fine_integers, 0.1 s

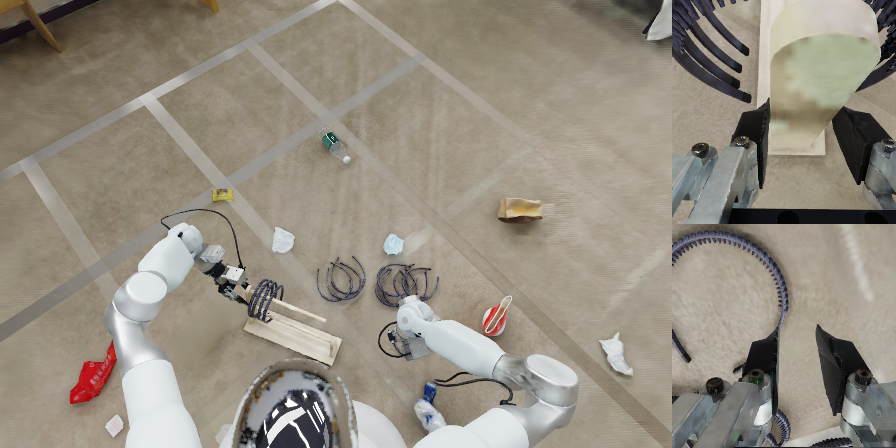R 356 -252 96, 1 1 -100, -30 95 1, 23. L 456 232 164, -33 -56 -76, -93 33 16, 38. Camera 57 -30 1510, 45 0 -89, 3 -100 2
35571,-25156,9635,-4759,30929,203,2257,45586,23164,16359,14735,-19740,3526,3775

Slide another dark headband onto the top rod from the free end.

35602,-25435,9212,-5319,30945,-45,2304,45609,23154,16366,14736,-19747,3512,0
